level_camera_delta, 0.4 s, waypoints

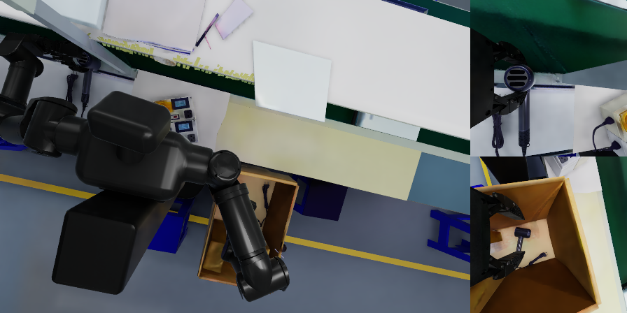R 113 1236 -349, 14 96 23, 88 -2 -47, 84. L -583 1333 316, 29 96 -3, -18 2 -98, 69. Camera 1401, 7 99 -10, 100 -8 0

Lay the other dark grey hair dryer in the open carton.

R495457559523496504482 L497432496518491454459
